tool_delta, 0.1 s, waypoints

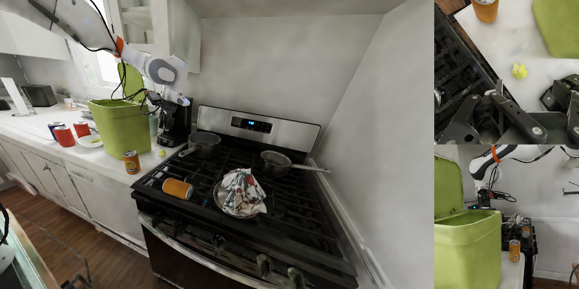R -264 266 650, -28 96 -5, -57 -13 81, 74. Camera 438, 5 44 90, 99 -10 0

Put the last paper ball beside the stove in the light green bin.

R460504560499509507499
